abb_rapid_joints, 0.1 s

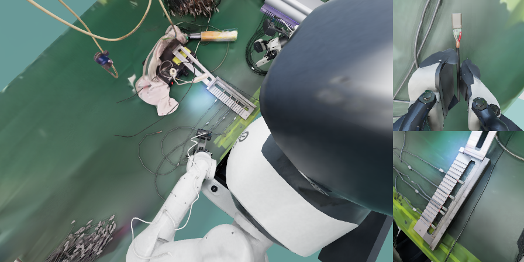R joints -135 -53 147 -114 5 -44 66, 258 -408 224, 59 59 -55, 46 -80 -38, 120. L joints 40 -46 5 -126 48 21 -61, 197 62 52, 13 -29 -95, -91 -41 0, 2. Camera 192 121 940, 10 -13 -99, -81 -59 -1
T_ROB_R: MoveAbsJ [-134.6,-52.6,147.2,-114.1,5.5,-43.6,66.3], vmax, fine, tool0;
T_ROB_R: g_MoveTo 120.2;
T_ROB_L: MoveAbsJ [40.0,-46.1,4.5,-126.1,47.9,20.6,-60.9], vmax, fine, tool0;
T_ROB_L: g_MoveTo 1.8;

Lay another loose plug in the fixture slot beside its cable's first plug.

T_ROB_L: MoveAbsJ [37.1,-56.4,4.8,-122.6,47.5,17.4,-65.7], vmax, fine, tool0;
T_ROB_L: g_MoveTo 0.0;
